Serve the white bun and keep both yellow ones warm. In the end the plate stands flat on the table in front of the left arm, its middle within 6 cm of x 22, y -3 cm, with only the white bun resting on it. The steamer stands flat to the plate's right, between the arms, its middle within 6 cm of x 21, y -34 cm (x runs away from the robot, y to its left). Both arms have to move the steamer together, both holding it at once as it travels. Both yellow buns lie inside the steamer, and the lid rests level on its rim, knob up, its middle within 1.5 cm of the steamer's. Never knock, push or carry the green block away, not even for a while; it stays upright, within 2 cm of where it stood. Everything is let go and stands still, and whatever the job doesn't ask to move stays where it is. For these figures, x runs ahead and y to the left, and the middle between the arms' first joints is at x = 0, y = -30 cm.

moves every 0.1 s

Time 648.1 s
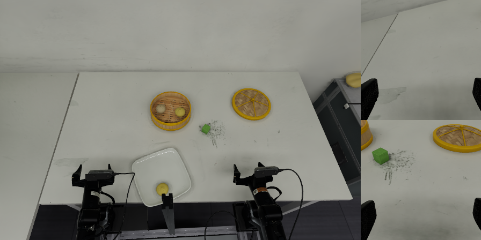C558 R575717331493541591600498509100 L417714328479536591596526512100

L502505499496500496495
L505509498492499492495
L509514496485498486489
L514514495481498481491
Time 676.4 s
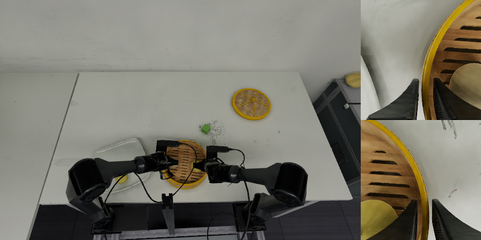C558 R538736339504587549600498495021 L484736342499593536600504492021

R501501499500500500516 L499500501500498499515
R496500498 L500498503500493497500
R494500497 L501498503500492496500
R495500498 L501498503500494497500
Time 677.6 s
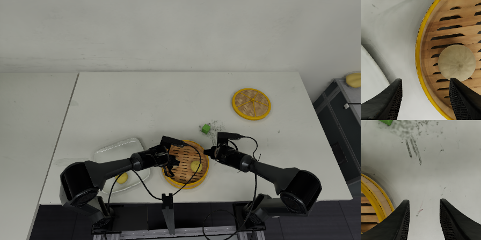C558 R551726350510590542599495487031 L486724339499596529595510470050

R542496566495502501506 L509497499492532509506
R541497567496501502500 L509499500492532507507
R541496568497501502500 L509499500492532506505
R541497568499500503500 L509498500492532505508
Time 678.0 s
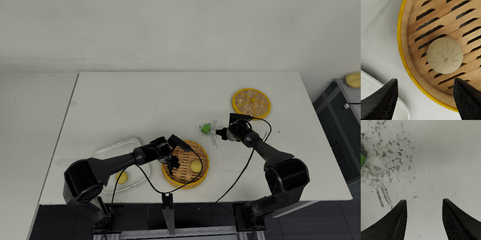C558 R566726371511593535598495483035 L489723339501598520578512439059

R542497568500500503500 L509498500492533504506
R543497568501500503505 L509498500493533502507
R544496569502500503505 L509499500493533501505
R545496567503500502500 L509499500494533499507
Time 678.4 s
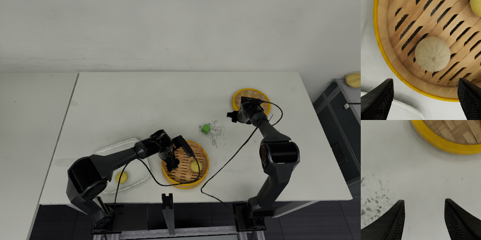C558 R581726394508593536598498482040 L492722339505599511552507415068

R546497565503500502500 L509499500494532499505
R545497563504499501500 L509499500496528498505
R543497562505499500500 L508499500497524498500
R537496554505499500500 L506500500497518498500
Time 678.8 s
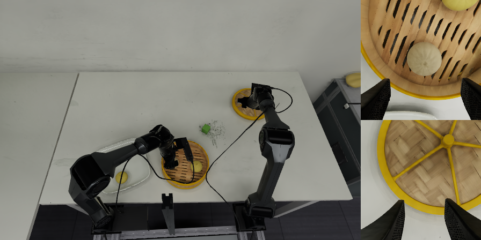C558 R596727415508592540598500482040 L494722340510599504525502403073

R532496546505499499500 L505500500498514498500
R524496533504500499500 L503500500498509499500
R517496524503500499500 L503500500499505499500
R509496514 L502501500
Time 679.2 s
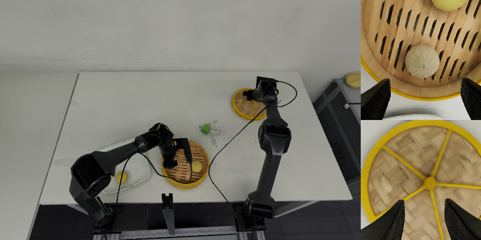C558 R604727426509590542598499482040 L495721340511599502517500401073

R505495507 L502501500
R502495503 L502501500
R502495502
R502495503
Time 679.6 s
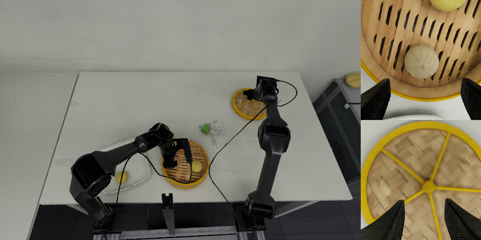C558 R604727427509590542598499482040 L495722340511599501516499401073

R502495503
R502496502
R501497501
hold
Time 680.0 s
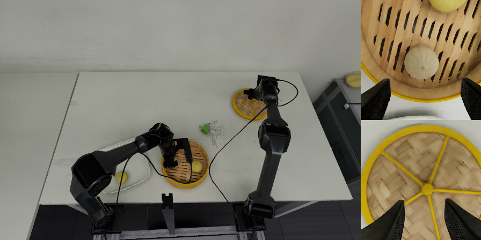C558 R605726427509590543598499482040 L495722340512599501515499401073

hold
hold
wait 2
L502513503
L503526505500499500500
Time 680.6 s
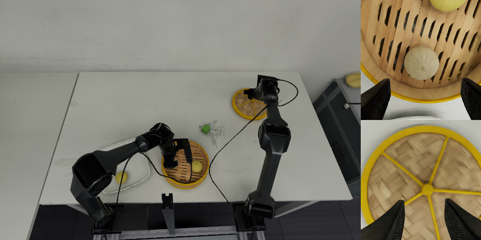C558 R605726428509590543598499482040 L496723340511599501515499401073

L505539504
L505546503
L504539501500500500496
L503531500
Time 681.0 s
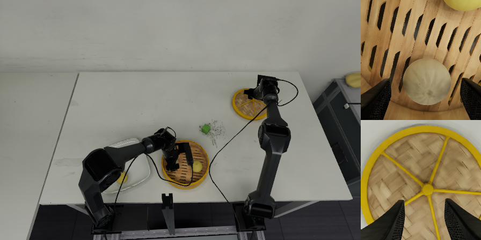C558 R605726428509590543598499482040 L497736341511599500516499401071

L502518499
L500510499
L499505498
L499503497
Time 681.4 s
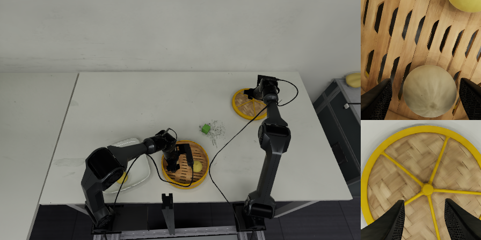C558 R605726428509590543598499482040 L498739342511599501516499401070

L499503497500500500468
L499503497500500501468
L499502497500500500482
L499501498500500500495
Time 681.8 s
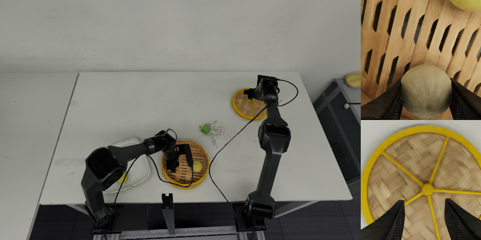C558 R605726428509590543598499482040 L497739341511599501516499401043

L499501498500500501495
L499501498500500501495
L499501498500500501505
L499500498
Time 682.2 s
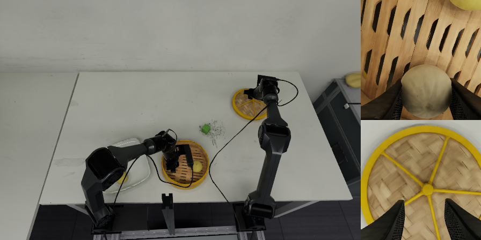C558 R605726428509590543598499482040 L497739341511599501516499401043

L500500498
hold
hold
hold
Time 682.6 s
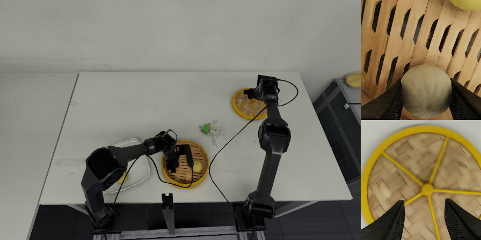C558 R605726428509590543598499482040 L497739341511599501517500401043

L500487500
L500473500
L491455501500495499500
L484440505501490498500
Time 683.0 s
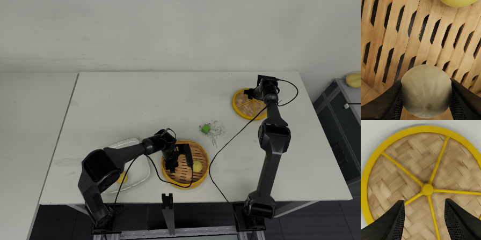C558 R605726428509590543598499482040 L496732339509600500518498402043

L468451509502481498500
L455468511502474499500
L446486510502470500500
L443496509502469500500
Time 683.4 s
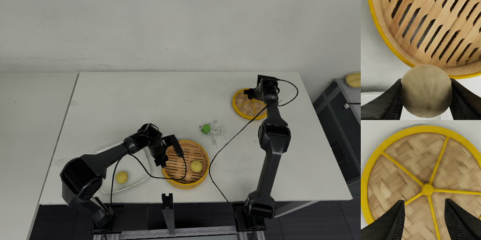C558 R605726428509590543598499482040 L481723340509600502544498410043

L443501509502469500500
L446503511503469499500
L446505511504469499500
L446507511504468499500
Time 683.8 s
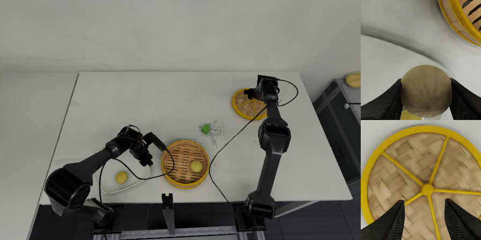C558 R605726428509590543598499482040 L462726340506600504572498431043

L446507512504469499500
L445508512504469499500
L447509512504471499500
L449511511504472500500
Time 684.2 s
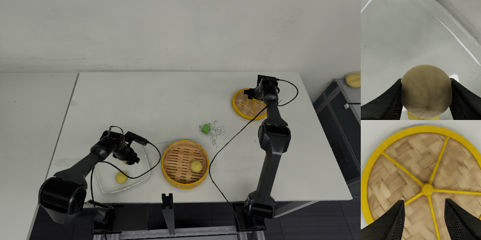C558 R605726428509590543598499482040 L445730341504600506591499460043

L462520510504480500500
L473529509505486500500
L484529509504493500500
L491526509503497500500
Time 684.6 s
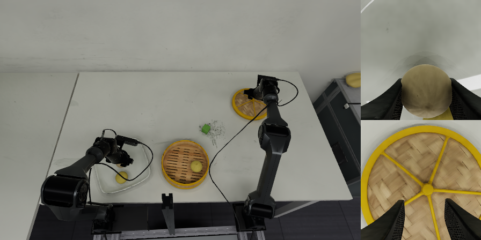C558 R605726428509590543598499482040 L437739341503600508596500474043

L495518509503499500500
L497513509503499500500
L497507508
L497502507
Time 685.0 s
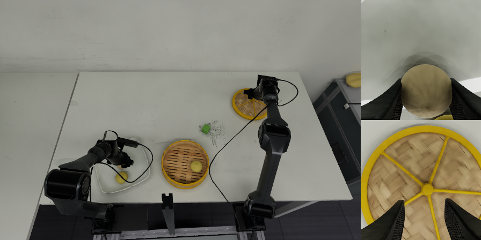C558 R605726428509590543598499482040 L436744341502600509597500474043

L498500507
L498499507
L498499507
L497499507
L498499506
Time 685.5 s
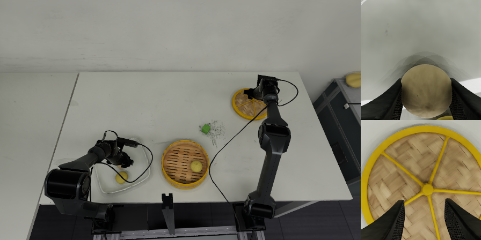C558 R605726428509590543598499482040 L436744341502600509597500475043

L498499506
L499499505
L499499504
L500499504
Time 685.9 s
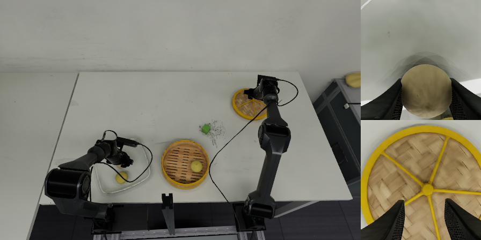C558 R605726428509590543598499482040 L436744342503600509597500475043

L500499503
L500499502
hold
hold
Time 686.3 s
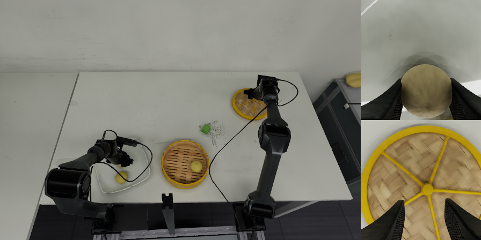C558 R605726428509590543598499482040 L435744343503599510597500475043

hold
hold
hold
hold
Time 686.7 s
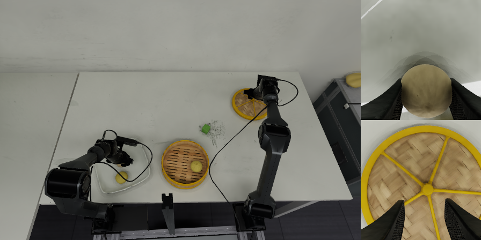C558 R605726428509590543598499482040 L436744343503599511597500475043

L500500498499501500523
L500500498499501500523
L500500498499500500513
hold
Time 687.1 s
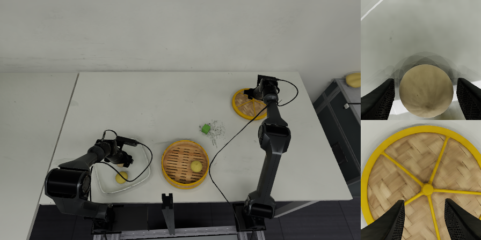C558 R605726428509590543598499482040 L436744343503599511597500474064

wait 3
L500486497
L499472495
L501462477500500500507
L503459459500499500507
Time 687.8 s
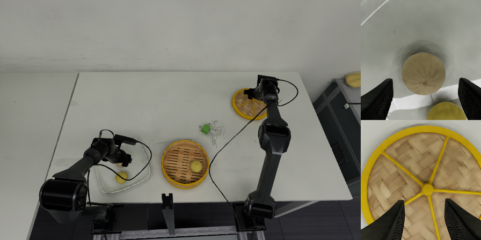C558 R605726428509590543598499482040 L436734340503599512597500475069

L504467449500498500507
L504479445
L503489455
L502494467
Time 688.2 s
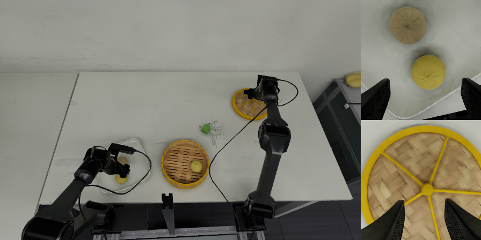C558 R605726428509590543598499482040 L437726325503599512597500476074

L500498481
L499501489
L499502494
L500503495
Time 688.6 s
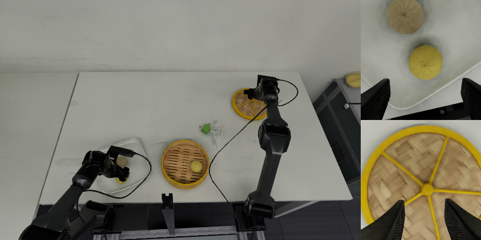C558 R605726428509590543598499482040 L437725323503599512597500476074

L499503496
L499503496
L499502497
L500501498
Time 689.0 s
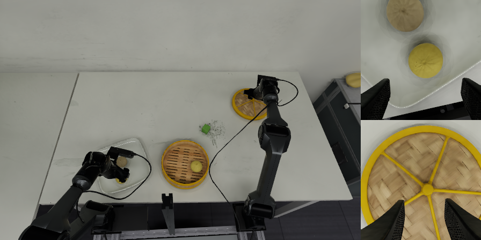C558 R605726428509590543598499482040 L437725322503599511597500476074

hold
hold
hold
R503508504 L501510502
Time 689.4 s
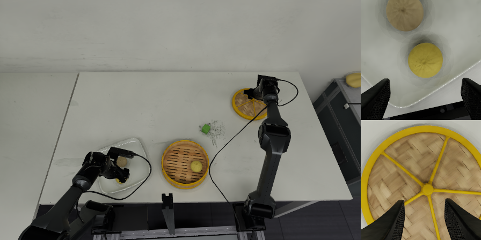C558 R605726428509590543598499482040 L437726322503599511597500476074

R506515508 L502519504
R507522511500500500494 L503529507
R507526512500500500494 L504534511501501500500
R505523511501500500495 L504535511
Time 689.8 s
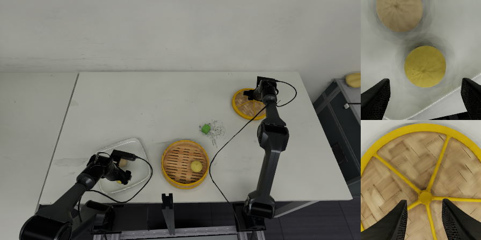C558 R606732430509590542598499482034 L438735322502599510597500476074

R504518511 L503532510
R503510508 L502526509502500500495
R502505506 L502520507502500500495
R502502504 L502511506
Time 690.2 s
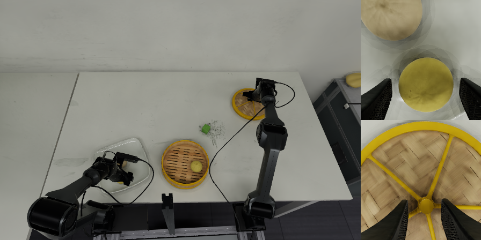C558 R607736432509590543598499482033 L438743324502599510597501475070

R502502503 L501506504
R502502503 L501503503
R502502503 L500502503
R501502502500499500468 L500502502500500500468
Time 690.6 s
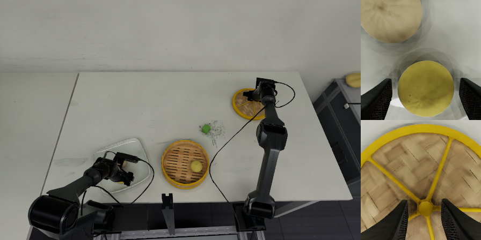C558 R607736432509590543598499482025 L438744324502599511597501475063

R501502501500499500468 L500502502500500500468
R500500500500500500483 L500501502500500499482
R500500500500500500487 L500501502500500499494
R500500500500500500487 L500500502501500500494
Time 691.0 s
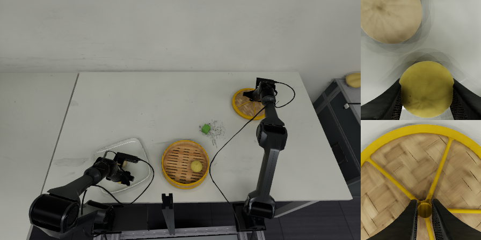C558 R607736432508590544598499482014 L438744324502599510597501475044

R500500500500500500487 L501500502501500500494
L501500502501500500504
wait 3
L504487502501500500506
L507475503
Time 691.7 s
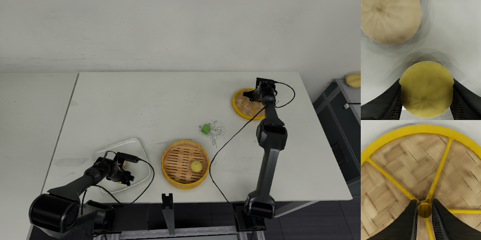C558 R607736432508590544598499482014 L439743325502599512597501475044

L522459506500505500500
L534450506498508500500
L550455509498514500500
L559464510498517501500
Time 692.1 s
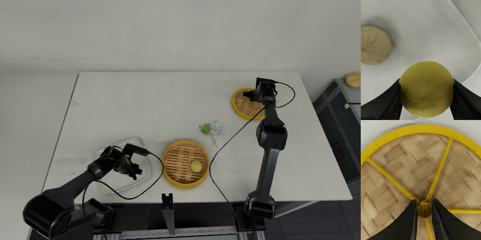C558 R607736432508590544598499482014 L452730329504599512593500464044

L565472512498520501500
L566476512498521502500
L567480512498521502500
L567484512499522502500
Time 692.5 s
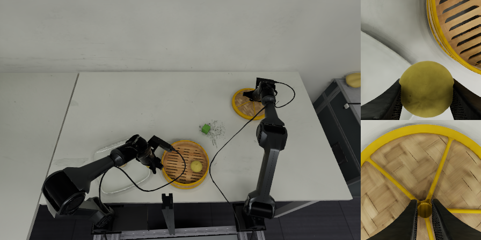C558 R607736432508590544598499482014 L476723335507599511582500443044

L568491513499522502500
L567496513499523502500
L560506511498520502500
L552513509498518502500
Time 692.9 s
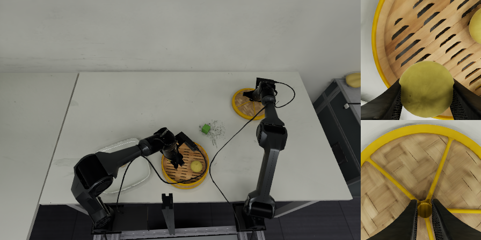C558 R607736432508590544598499482014 L499725342508599509567501426044

L532524504498512502500
L516531499498507501500
L506528498499503500500
L502523497
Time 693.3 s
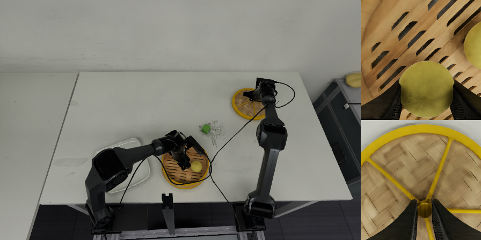C558 R607736432508590544598499482014 L505735343508599508561501421044

L500516496
L499511496
L499505496
L499500496
